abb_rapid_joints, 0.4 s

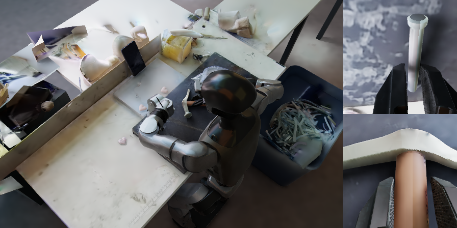R joints 0 -60 14 -20 43 28 20, 249 -153 43, 54 53 -65, 68 -74 -4, 25. L joints -84 24 -85 9 -2 70 -74, 276 55 43, -3 14 -99, -100 6 4, 10. Camera -170 455 1132, 35 -39 -85, -74 -67 0
T_ROB_R: MoveAbsJ [-0.2,-59.7,14.4,-19.6,42.7,28.1,19.8], vmax, fine, tool0;
T_ROB_R: g_MoveTo 25.3;
T_ROB_L: MoveAbsJ [-83.9,24.3,-85.1,8.9,-1.8,70.0,-74.2], vmax, fine, tool0;
T_ROB_L: g_MoveTo 9.8;

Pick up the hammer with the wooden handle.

T_ROB_R: MoveAbsJ [-0.6,-59.2,14.3,-19.7,42.6,28.5,18.5], vmax, fine, tool0;
T_ROB_R: g_MoveTo 0.0;
T_ROB_L: MoveAbsJ [-84.5,23.6,-84.4,9.8,-1.3,69.0,-73.7], vmax, fine, tool0;
T_ROB_L: g_MoveTo 0.0;
